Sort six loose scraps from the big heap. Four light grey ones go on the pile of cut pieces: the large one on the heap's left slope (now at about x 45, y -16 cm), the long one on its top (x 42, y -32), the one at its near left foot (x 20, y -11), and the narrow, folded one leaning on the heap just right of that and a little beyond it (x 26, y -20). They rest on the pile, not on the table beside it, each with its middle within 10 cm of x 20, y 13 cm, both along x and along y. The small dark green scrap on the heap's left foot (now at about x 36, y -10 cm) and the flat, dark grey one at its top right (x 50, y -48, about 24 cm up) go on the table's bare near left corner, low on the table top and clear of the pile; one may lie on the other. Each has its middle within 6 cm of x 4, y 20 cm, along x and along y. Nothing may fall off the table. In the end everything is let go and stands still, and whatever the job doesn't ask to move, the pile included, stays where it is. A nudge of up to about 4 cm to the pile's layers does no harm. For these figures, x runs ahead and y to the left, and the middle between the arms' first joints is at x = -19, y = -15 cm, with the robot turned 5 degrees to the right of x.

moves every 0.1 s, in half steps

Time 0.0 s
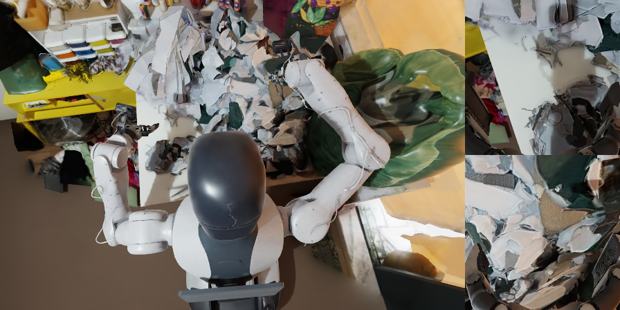C571 R549703403488581558598501519121e606676312 L407727369518557580597503476121e390742256

L512506501
L522510504499500503500
L547522508497500504487e482484496
L564528510498502505487e479482499
L585544508495504512476
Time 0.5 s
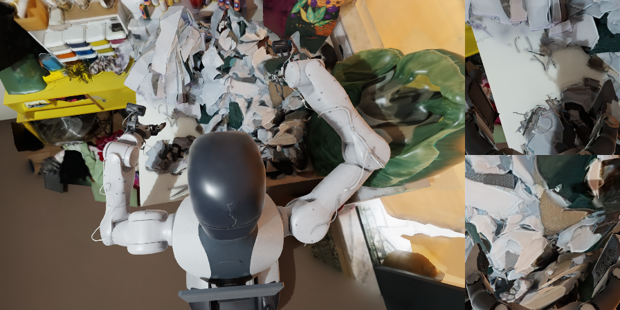C571 R549703403488581558598501519121e606676312 L416732371515559580597506477107e388740257

L600550512494502510483
L615550515496504509473
L623552516496504509481e517504556
L620550515496504509474e521504563
L610548514496504509484
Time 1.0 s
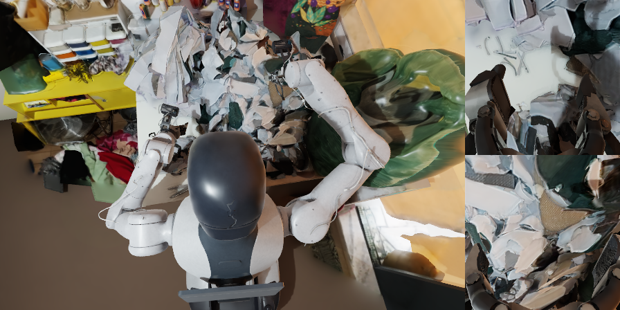C571 R549703403488581558598501519121e606676312 L439743375510563577596513477072e391741268

L598540513496504506480
L587536512496504504488
L568528510496502504486
L557522507497502504492e523500536
L540514504499502503492e509494527
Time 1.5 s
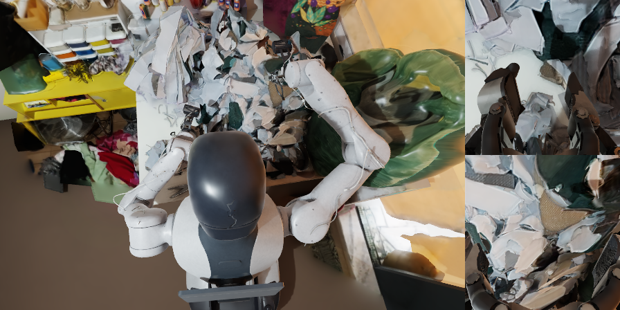C571 R549703403488581558598501519121e606676312 L458752377508566575595517475047e401744279

L527510504
L515504503
L509500500
L504498500
L504498500
L504498500
L504498500
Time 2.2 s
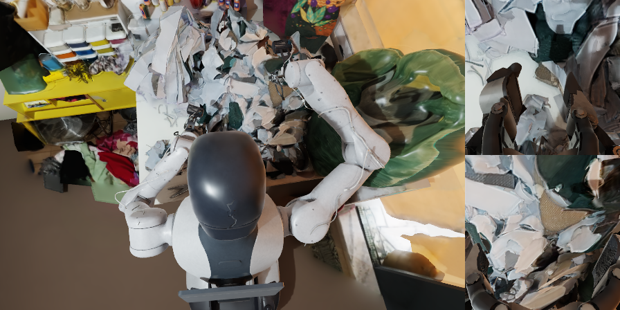C571 R549703403488581558598501519121e606676312 L461753378508566575595518475043e402744281

hold
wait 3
L503504501500504504500
L504510504499508507500
L508520507499518512500
L512528510499524516500
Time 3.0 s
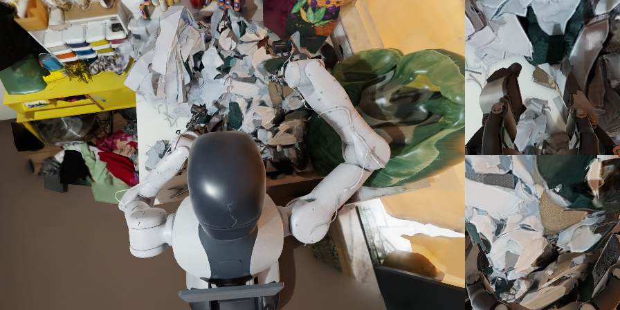C571 R549703403488581558598501519121e606676312 L464756379511566574591523466043e401743282

L510534511499526521500
L510534511499528521500e478478514
L508534512499528521500e479476515
L506534512499528521500
L508534512499528521500
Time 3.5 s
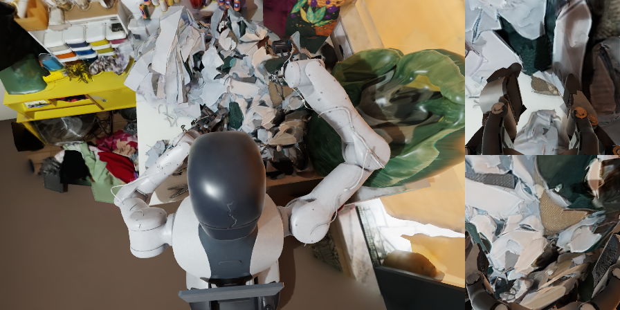C571 R549703403488581558598501519121e606676312 L469764381519569570573538444043e398739285

L507532510501528520500
L506530512499522516500
L504532516498516514500
L505530522499510507500
L511530526
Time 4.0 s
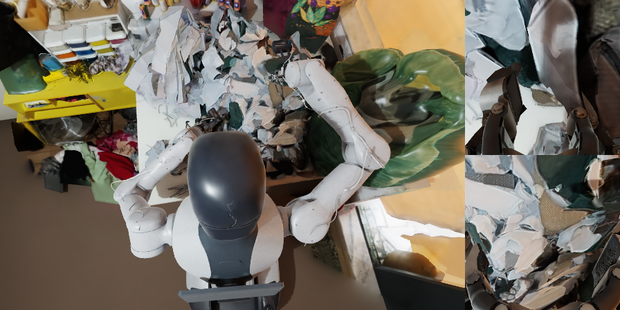C571 R549703403488581558598501519121e606676312 L471771385522571567559545433043e399737289

L506524521
L505520515
L505510509501500502460
L502504504501500502460
L502500499500502500471
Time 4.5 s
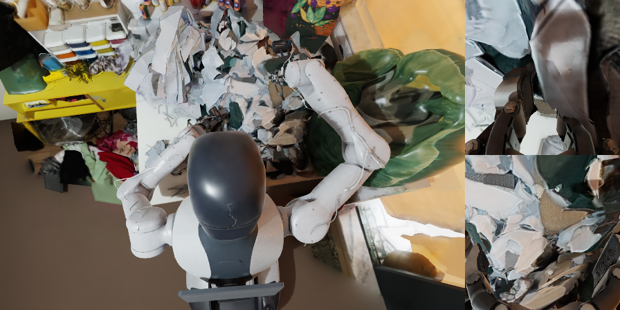C571 R549703403488581558598501519121e606676312 L472774388521571568559546434014e401738290

L503504496497502499487
L501504497497500499488
L501504497500500500488
L501504497
L501504497
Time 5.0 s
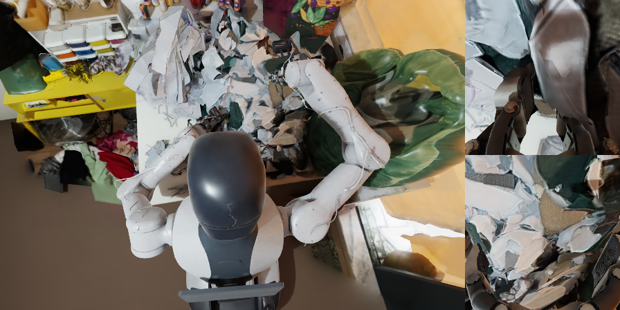C571 R549703403488581558598501519121e606676312 L472774388521571568559546434013e401738290

hold
hold
hold
L494490492
L489478488
L478462482500502500490
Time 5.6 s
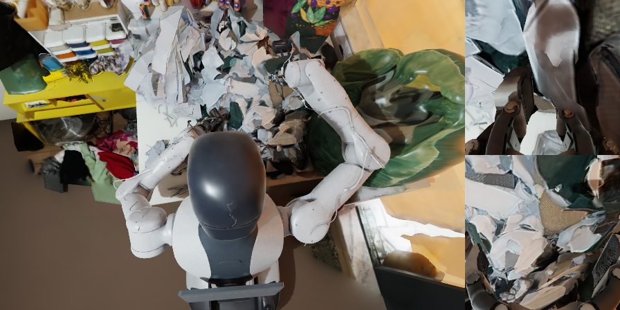C571 R549703403488581558598501519121e606676312 L472772385522571566558545432013e399737289

L468446485501504502490
L459432481505510506490
L457424477509516509490
L441416458511526512490
L426412443511534517490
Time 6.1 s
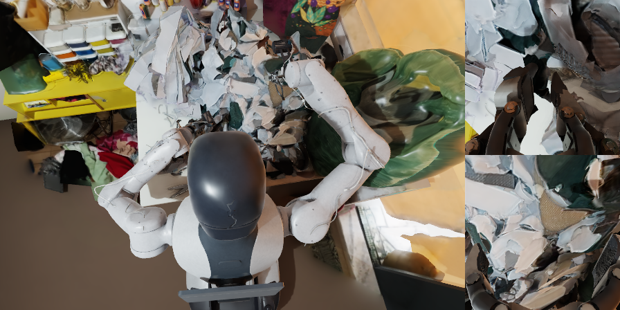C571 R549703403488581558598501519121e606676312 L465759377528572564545549425013e388730285

L412428428512536519490
L406444416512538519490
L402464404510538520490
L403474401511536521490
L405486396510538524490
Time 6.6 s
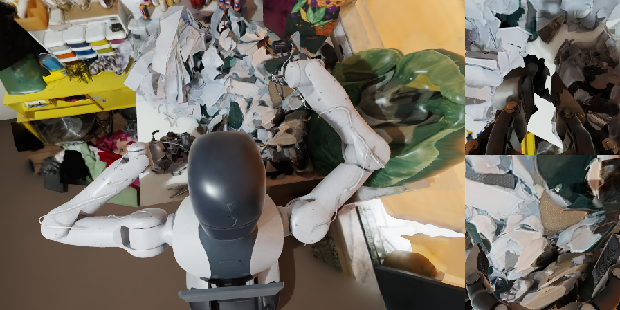C571 R549703403488581558598501519121e606676312 L442747351542570557505561421013e366693257

L407494392510538524490
L407502388508538525490e564260427
L408508381504538525490e581318439
L413512382504538525490
L417510390506536521490
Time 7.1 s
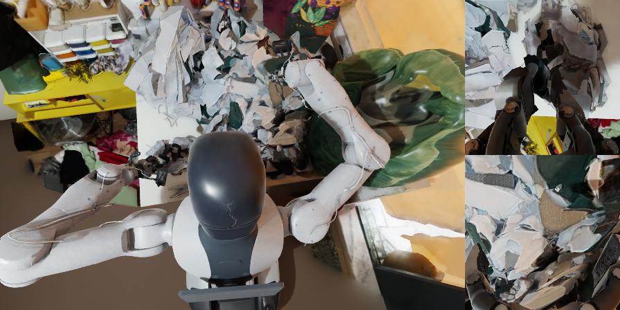C571 R549703403488581558598501519121e606676312 L422747322549574546466565432013e378647240

L427526405506530517490
L433542422505524515490
L456566444503514510490
L468582464500506504490
L484584477
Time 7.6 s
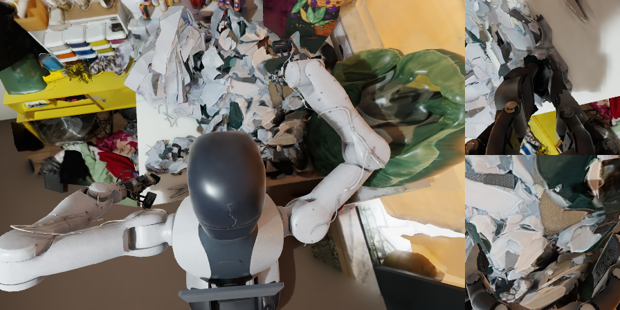C571 R549703403488581558598501519121e606676312 L410762306548577541451563440013e379646240

L486580482
L480564479
L470552472
L464542473
L466536472
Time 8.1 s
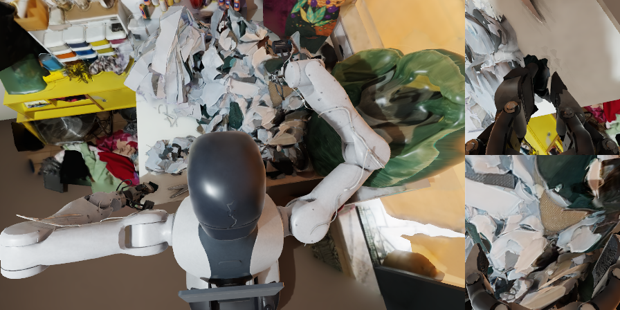C571 R549703403488581558598501519121e606676312 L403777300549577541451563440013e372655244

L469532475
L470534477
L478526484501500502520
L485518488501500502520
L492510493500502500516
